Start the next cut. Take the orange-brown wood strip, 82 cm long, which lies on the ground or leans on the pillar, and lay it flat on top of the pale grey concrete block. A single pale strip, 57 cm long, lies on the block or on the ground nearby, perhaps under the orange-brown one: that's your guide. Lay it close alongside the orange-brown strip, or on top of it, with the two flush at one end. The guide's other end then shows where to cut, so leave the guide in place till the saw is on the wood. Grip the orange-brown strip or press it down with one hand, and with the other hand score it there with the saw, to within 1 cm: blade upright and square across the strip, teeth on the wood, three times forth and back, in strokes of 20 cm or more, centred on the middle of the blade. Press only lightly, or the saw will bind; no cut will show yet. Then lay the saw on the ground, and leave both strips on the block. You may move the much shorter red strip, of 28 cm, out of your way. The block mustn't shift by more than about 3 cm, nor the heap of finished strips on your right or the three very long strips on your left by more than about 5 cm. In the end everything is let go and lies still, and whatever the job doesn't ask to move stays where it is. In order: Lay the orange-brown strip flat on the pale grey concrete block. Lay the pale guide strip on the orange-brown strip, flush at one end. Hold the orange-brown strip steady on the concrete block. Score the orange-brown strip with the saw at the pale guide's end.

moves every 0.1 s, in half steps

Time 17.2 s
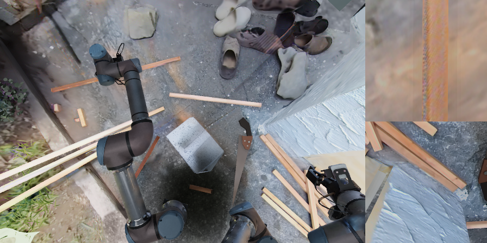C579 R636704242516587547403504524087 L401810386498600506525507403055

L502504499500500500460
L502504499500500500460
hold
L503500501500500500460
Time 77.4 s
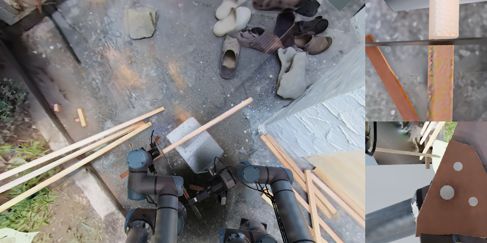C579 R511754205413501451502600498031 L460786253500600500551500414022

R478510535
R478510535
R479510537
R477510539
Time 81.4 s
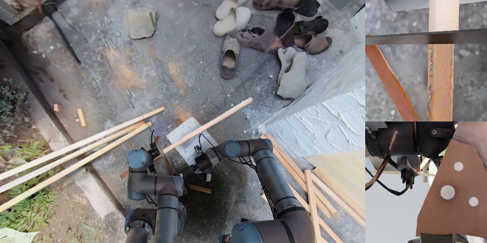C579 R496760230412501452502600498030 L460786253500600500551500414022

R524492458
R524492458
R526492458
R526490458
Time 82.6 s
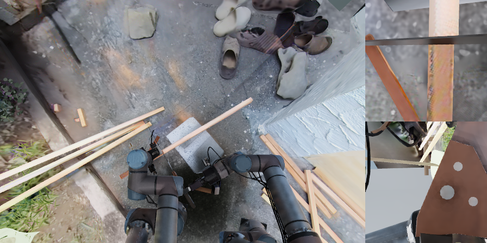C579 R505756215412501452502600498031 L460786253500600500551500414022

R526490458
R526490458
R526490458
R524490458
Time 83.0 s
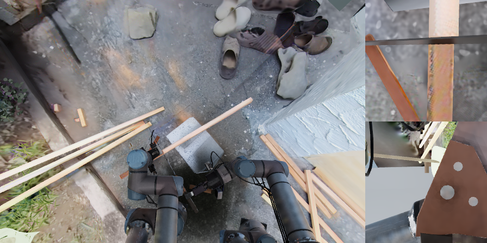C579 R508755210412501452502600498031 L460786253500600500551500414022

R524490458
R524490458
R524490458
R524490458
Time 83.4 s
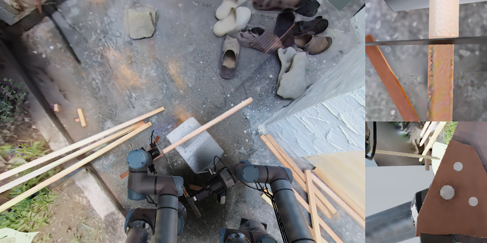C579 R511754205412501452502600498031 L460786253500600500551500414022

R524490458
R526492458
R518494466
R518494466
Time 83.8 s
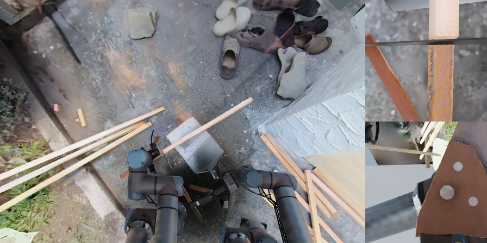C579 R514753200412501452502600498031 L460786253500600500551500414022

R520492466
R521492463
R523490461
R525490460
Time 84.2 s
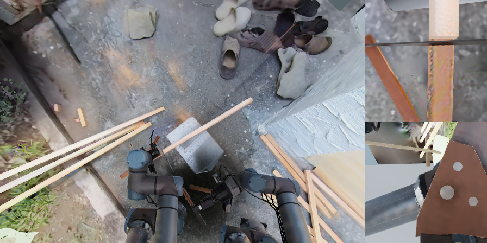C579 R517752196412501452502600498031 L460786253500600500551500414022

R524490458
R524490458
R524490458
R518494466
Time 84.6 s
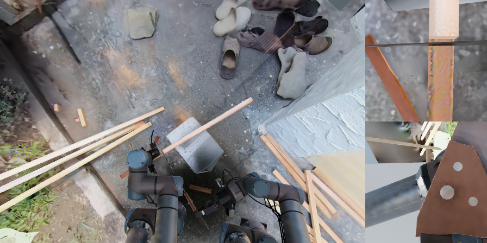C579 R520750191412501452502600498031 L460786253500600500551500414022

R506498487
R496502508
R487506523
R480508534
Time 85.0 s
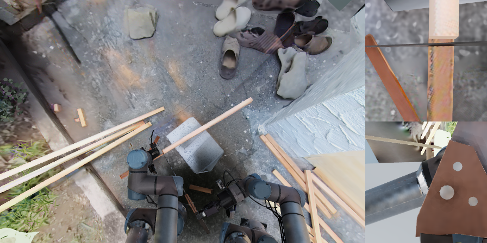C579 R520750191412501452502600498031 L460786253500600500551500414022

R475510540
R474512542
R474512542
R474512542
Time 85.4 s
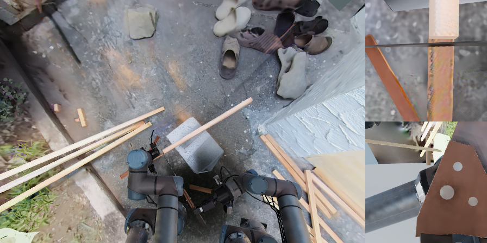C579 R517751195412501452502600498031 L460786253500600500551500414022

R474512542
R474512542
R474512542
R475512544
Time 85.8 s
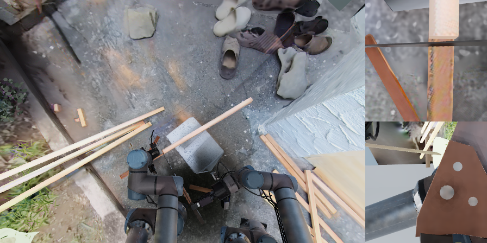C579 R514753200412501452502600498031 L460786253500600500551500414022

R475512544
R473512545
R473512545
R473512545
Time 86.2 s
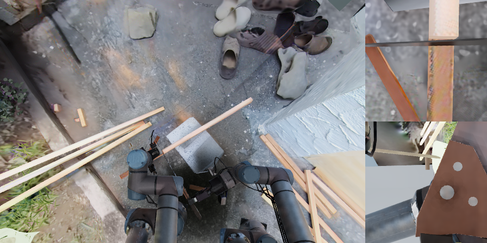C579 R511754205412501452502600498031 L460786253500600500551500414022

R478510535
R478510535
R479510537
R477510539
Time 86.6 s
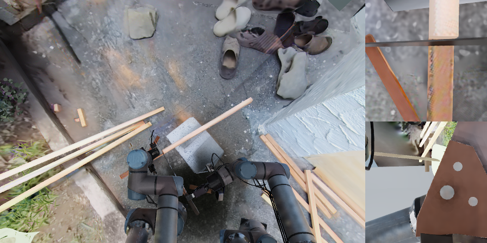C579 R509755209412501452502600498031 L460786253500600500551500414022

R476510542
R474512542
R472512543
R472512543
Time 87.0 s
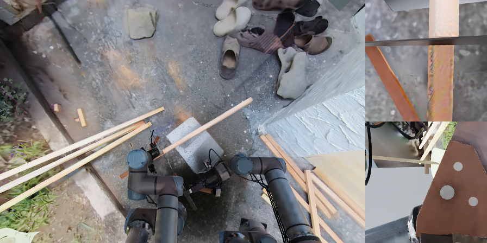C579 R506756214412501452502600498031 L460786253500600500551500414022

R473512545
R479510537
R479510537
R479510537
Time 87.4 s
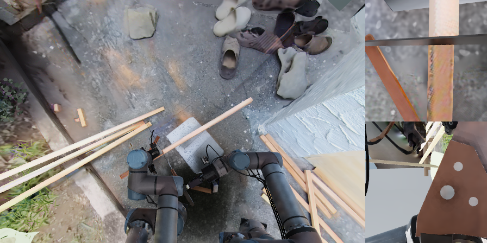C579 R503757218412501452502600498031 L460786253500600500551500414022

R475512538
R474512541
R474512542501500502490
R472512543
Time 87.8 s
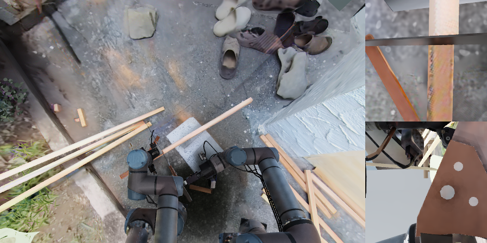C579 R500758223413501452502600498031 L460786253500600500551500414022

R472512543
R472512543
R478510535
R478510535504500501490
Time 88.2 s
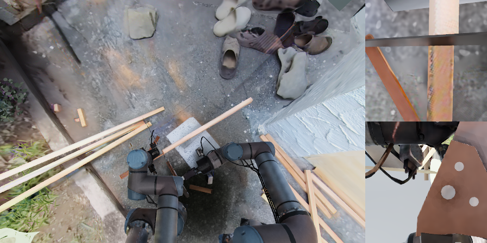C579 R497759228413500452501600498030 L460786253500600500551500414022

R479510537507500502490
R475510540510500505490
R477510537510500505490
R475512540508500506490
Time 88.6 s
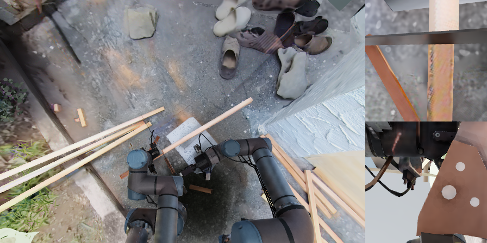C579 R495760232413500451500600502030 L460786253500600500551500414022

R475512540
R474512541
R474512542
R472512543
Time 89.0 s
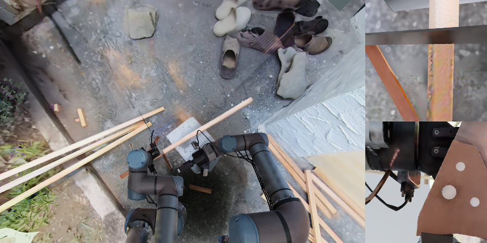C579 R492762237413500451498600503030 L460786253500600500551500414022

R479510532
R487506519494500496490
R496502506487500492490
R505498490487500492490
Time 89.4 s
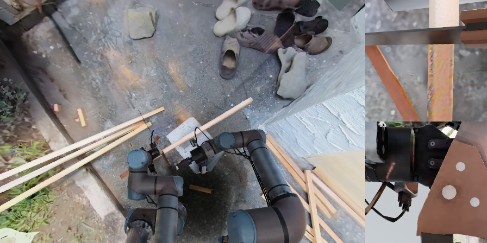C579 R491762240413500451500600501030 L460786253500600500551500414022

R511496477489500493490
R517494469494500496490
R521492463
R522492459
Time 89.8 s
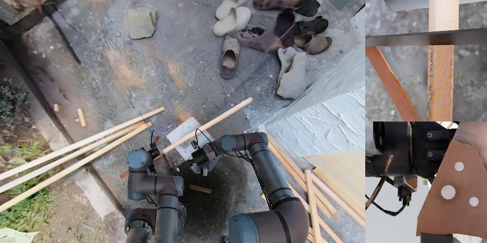C579 R492761236413500452502600498030 L460786253500600500551500414022

R524490458
R524490458
R524490458
R526490458
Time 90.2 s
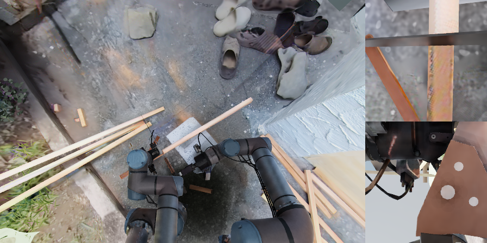C579 R495760231413501452502600498030 L460786253500600500551500414022

R526492458
R526492458
R524492458
R524492458
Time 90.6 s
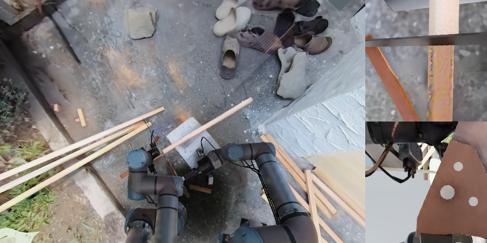C579 R498759227413501452502600498031 L460786253500600500551500414022

R524490458
R524490458
R524490458
R518494466
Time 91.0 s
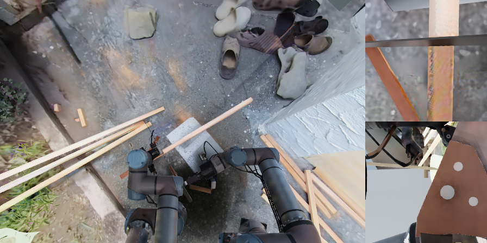C579 R501758221413501451502600498031 L460786253500600500551500414022

R518494466
R518494466
R521492463
R523492461
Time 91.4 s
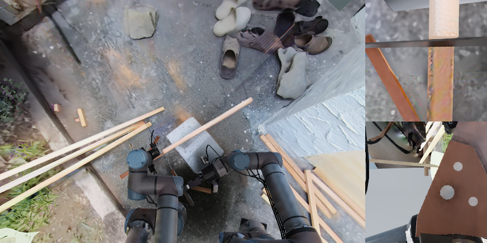C579 R504757217413501451502600498031 L460786253500600500551500414022

R525490460
R525490460
R524490458
R524490458
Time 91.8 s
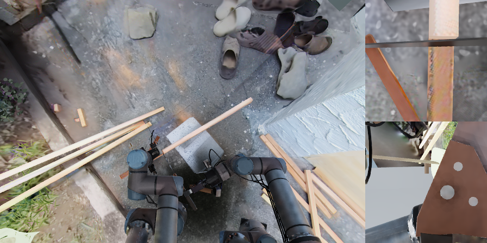C579 R506756213413501451502600498031 L460786253500600500551500414022

R524490458
R524490458
R524492458
R526492458
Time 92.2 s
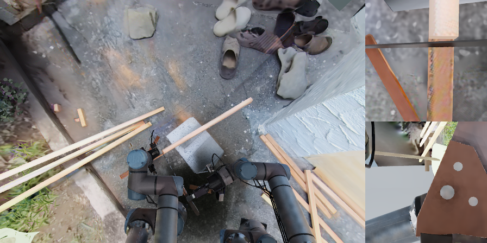C579 R510754208413501451502600498031 L460786253500600500551500414022

R526492458
R526490458
R524490458
R524490458
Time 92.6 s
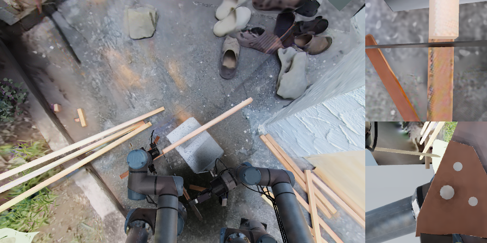C579 R513753203413501451502600498031 L460786253500600500551500414022

R518492466
R518492466
R520492466
R521492463
